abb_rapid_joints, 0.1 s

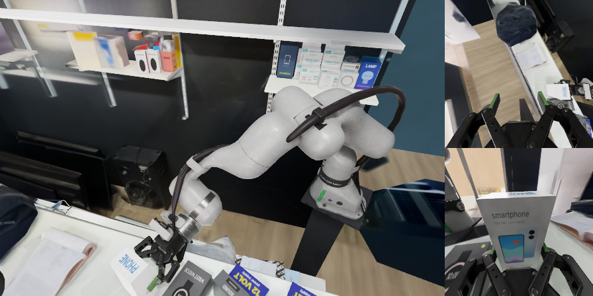R joints 76 50 -19 -101 149 121 -151, 329 262 72, 3 99 -16, 100 -3 2, 90. L joints 5 -63 7 -159 0 127 11, 354 533 394, 51 -2 -86, 1 -100 2, 91. Camera -55 363 814, 47 -62 -63, -80 -60 0
T_ROB_R: MoveAbsJ [76.1,49.6,-18.6,-100.6,149.5,121.2,-150.7], vmax, fine, tool0;
T_ROB_R: g_MoveTo 90.0;
T_ROB_L: MoveAbsJ [5.1,-63.1,6.7,-159.3,0.4,126.9,10.7], vmax, fine, tool0;
T_ROB_L: g_MoveTo 90.5;

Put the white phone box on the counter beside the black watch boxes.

T_ROB_R: MoveAbsJ [76.1,49.8,-18.6,-100.5,149.0,122.0,-149.7], vmax, fine, tool0;
T_ROB_R: g_MoveTo 90.8;
